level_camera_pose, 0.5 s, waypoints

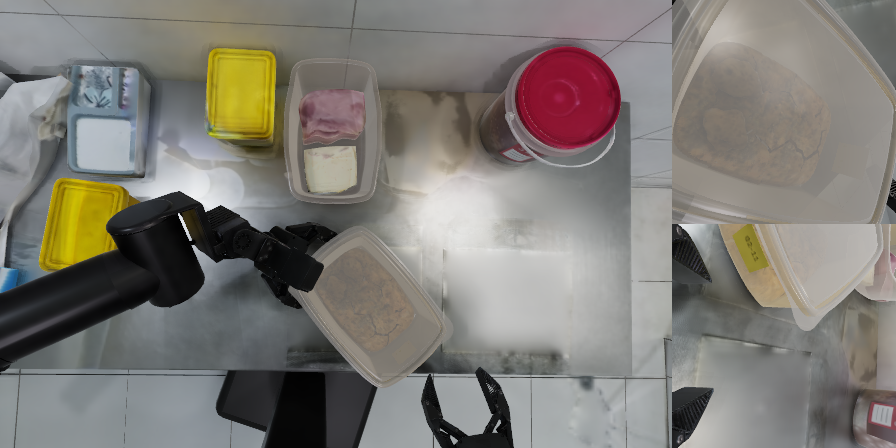R 247 655 -226, -9 63 77, 99 0 12, 89. L 16 680 -50, 60 74 -30, -45 1 -89, 103. Camera 699, 4 100 7, 100 -4 0
R562664193491563577599500512089 L504670237560574470455501411103

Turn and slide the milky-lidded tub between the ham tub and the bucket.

R562664193491563577599500512090 L492661242560574469455500411103
